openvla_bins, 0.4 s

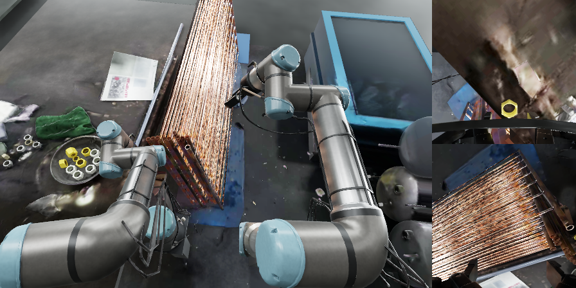R 66 -178 899, -42 18 89, -60 68 -42, 87. L -354 84 1079, 7 43 90, -67 -64 36, 49. Camera 1037, 2 -52 -86

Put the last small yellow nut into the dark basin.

128 128 128 128 128 128 254 128 128 127 128 128 128 141
